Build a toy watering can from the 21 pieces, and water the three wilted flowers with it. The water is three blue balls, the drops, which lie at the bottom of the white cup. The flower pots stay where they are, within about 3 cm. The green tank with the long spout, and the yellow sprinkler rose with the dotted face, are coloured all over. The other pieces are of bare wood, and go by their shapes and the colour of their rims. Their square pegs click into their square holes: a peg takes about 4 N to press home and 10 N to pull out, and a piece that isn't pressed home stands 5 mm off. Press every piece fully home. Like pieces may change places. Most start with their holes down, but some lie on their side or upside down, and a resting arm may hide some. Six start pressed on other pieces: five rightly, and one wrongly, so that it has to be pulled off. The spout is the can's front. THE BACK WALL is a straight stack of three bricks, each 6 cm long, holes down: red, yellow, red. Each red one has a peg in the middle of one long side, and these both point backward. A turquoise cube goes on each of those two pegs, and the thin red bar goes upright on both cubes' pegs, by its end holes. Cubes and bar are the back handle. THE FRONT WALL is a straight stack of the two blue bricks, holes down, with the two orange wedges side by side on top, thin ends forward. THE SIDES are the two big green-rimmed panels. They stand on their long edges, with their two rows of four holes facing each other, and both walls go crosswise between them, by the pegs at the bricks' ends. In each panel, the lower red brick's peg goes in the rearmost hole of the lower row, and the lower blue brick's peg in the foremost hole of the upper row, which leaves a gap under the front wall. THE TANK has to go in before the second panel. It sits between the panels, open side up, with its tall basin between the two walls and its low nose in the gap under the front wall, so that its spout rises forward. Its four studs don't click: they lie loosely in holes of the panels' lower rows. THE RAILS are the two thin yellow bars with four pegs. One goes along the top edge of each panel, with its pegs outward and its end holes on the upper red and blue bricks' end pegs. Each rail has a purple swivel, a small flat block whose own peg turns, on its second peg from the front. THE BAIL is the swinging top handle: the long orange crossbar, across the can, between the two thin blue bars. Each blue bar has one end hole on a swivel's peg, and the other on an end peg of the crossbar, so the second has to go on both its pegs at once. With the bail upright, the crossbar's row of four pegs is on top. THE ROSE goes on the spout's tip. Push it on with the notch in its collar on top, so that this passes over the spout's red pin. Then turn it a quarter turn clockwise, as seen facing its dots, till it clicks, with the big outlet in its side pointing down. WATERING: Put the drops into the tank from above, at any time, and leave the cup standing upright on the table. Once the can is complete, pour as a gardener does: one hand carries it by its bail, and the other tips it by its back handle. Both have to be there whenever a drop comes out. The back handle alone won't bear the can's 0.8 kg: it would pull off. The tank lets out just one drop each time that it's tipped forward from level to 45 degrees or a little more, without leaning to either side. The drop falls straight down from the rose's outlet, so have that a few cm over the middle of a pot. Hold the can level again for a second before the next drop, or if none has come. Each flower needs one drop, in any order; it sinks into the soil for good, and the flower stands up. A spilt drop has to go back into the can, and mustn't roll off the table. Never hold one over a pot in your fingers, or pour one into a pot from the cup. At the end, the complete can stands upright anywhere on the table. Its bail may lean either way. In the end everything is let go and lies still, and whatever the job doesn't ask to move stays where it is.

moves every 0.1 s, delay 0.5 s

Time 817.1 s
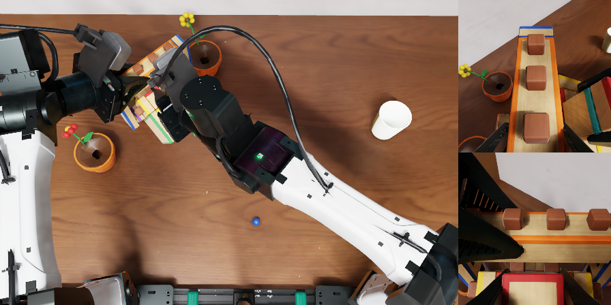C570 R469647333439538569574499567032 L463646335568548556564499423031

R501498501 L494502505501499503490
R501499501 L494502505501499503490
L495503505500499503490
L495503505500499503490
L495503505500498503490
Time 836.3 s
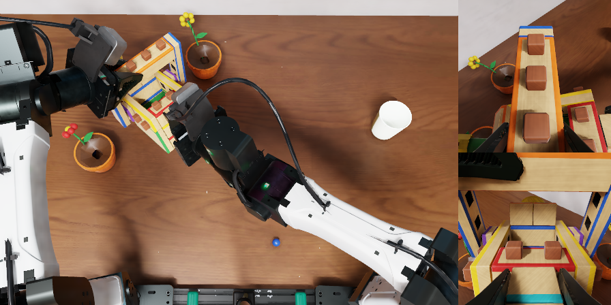C570 R473661328436532570574501567032 L459647337564552556566500425031

R510520490499501496500 L510481489503502498490
R509518491499501496500 L510481489503501498490
R509519492499501496500 L510479489503501498490
R509521492499501496500 L511479489504501498490
R509520492499501496500 L510478489504501499490
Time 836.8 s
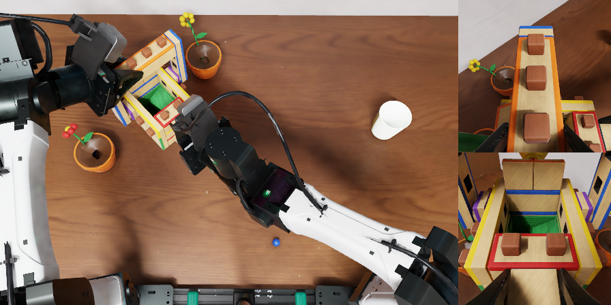C570 R475668326437534569574501567032 L460644336564552556566500425031

R508520493498501495500 L510479488504501499490
R507520493498501495500 L510478488504501499490
R507520493498501495500 L510479488504501499490
R506521493498501495500 L509480488504501499490
R506520493498501495500 L509480488504501499490
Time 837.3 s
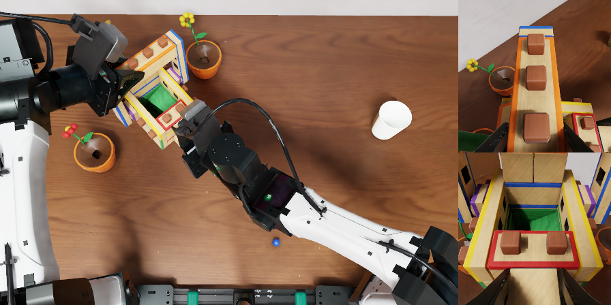C570 R475670325437533570574501567032 L460644336565552556566499425031

R506519494498501496500 L508480488504501499490
R505518494498501496500 L508481489504501499490
R505518494498501495500 L508482489503501499490
R505518494498501495500 L508483489503501499490
R505518494498501495500 L508483489503501499490
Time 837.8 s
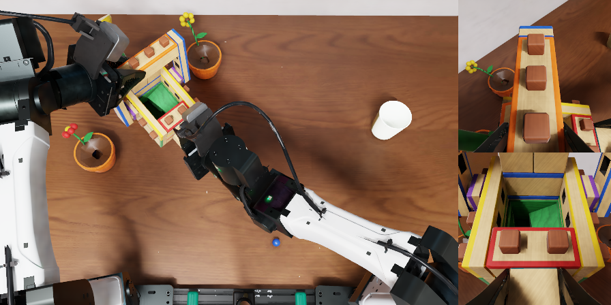C570 R476671325437534570574501567032 L461643336565552556566500424031

R505518494498501495500 L508484490503501499490
R505518494498501495500 L508484490503501499490
R505518494498501495500 L507485490503501499490
R505517495498501496500 L507485490503501499490
R505513496499501497500 L506484491504501499490
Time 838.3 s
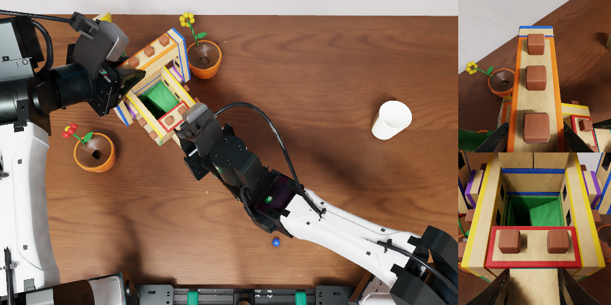C570 R476671325437533570574501567032 L461642335565552556566500424031

R503509497 L505484492505501500490
R502506498 L504485493505500501490
R501504498 L502485493505500501490
R500503498 L501486493505499502490
R500502498 L501486493505499502490
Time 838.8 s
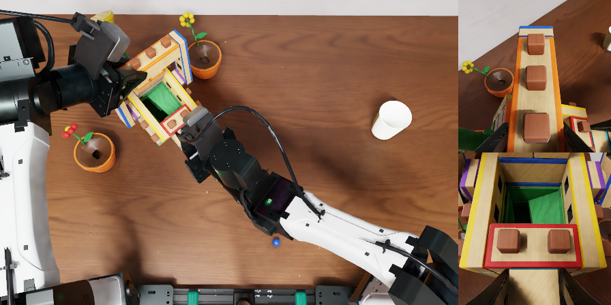C570 R477674324438535570575500566032 L462642335566552555565498424031

R500502498 L501486494505499502490
R500502498 L501486494505499502490
R500502498 L501486494505499502490
R500502498 L501486494505499502490
R500502498 L501486494505499502490
